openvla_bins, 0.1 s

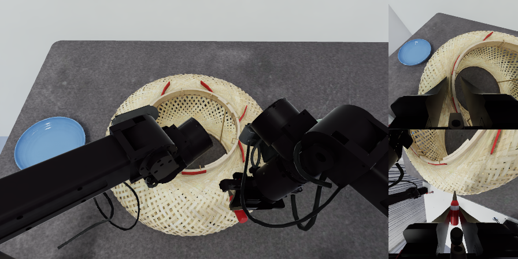R 80 140 484, -47 59 66, 86 15 48, 17. L -110 30 590, -32 -14 94, 90 -36 25, 30. Camera 700, 1 -54 -84

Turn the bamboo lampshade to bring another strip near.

128 128 128 128 128 128 0 128 127 128 129 129 127 74
